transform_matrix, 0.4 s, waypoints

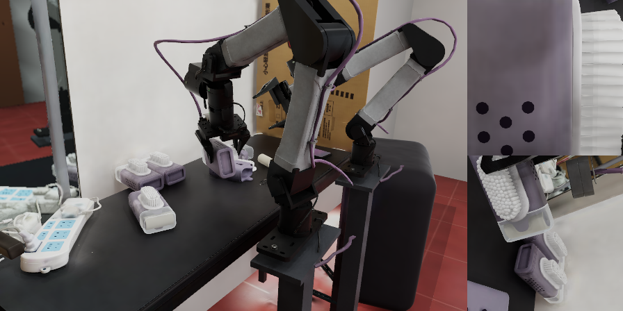R 233 -56 203, 38 88 -28, 53 5 85, 89. L 241 133 129, 12 -26 -96, -57 -81 14, 64. Camera -272 868 447, 52 -79 -34, -83 -55 0
right matrix: -0.760 0.528 0.378 0.233 0.470 0.045 0.881 -0.056 0.448 0.848 -0.283 0.203; gripper: 0.089
left matrix: 0.811 -0.572 0.124 0.241 -0.530 -0.808 -0.258 0.133 0.248 0.143 -0.958 0.129; gripper: 0.064

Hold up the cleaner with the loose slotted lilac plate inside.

right matrix: -0.924 0.189 0.333 0.219 0.364 0.166 0.916 -0.038 0.118 0.968 -0.222 0.178; gripper: 0.090
left matrix: 0.632 -0.774 -0.020 0.213 -0.703 -0.563 -0.435 0.100 0.325 0.289 -0.900 0.153; gripper: 0.039
